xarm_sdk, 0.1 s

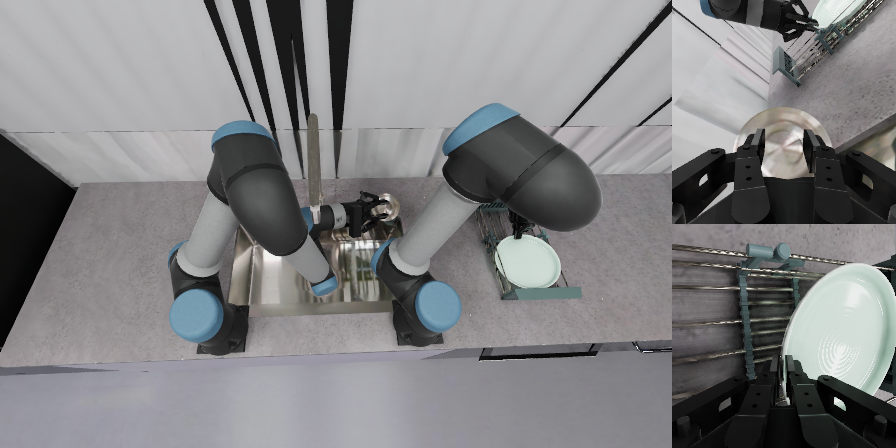R 261 -674 87, -48 -15 -86, -88 8 48, 6. L 325 -208 163, 30 -91 -30, -66 3 -75, 33. Camera -162 -25 944, 49 -3 -87, -4 -100 2
right.set_servo_cartesian([261.4, -673.9, 86.9, 151.1, -9.9, -89.6])
right.set_gripper_position(56)
left.set_servo_cartesian([325.3, -208.3, 162.8, -111.5, -36.1, -148.4])
left.set_gripper_position(335)

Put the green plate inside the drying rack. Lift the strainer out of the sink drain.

right.set_servo_cartesian([262.4, -676.2, 72.0, 151.2, -2.7, -89.6])
right.set_gripper_position(2)
left.set_servo_cartesian([325.4, -208.3, 163.0, -111.5, -36.2, -148.4])
left.set_gripper_position(3)
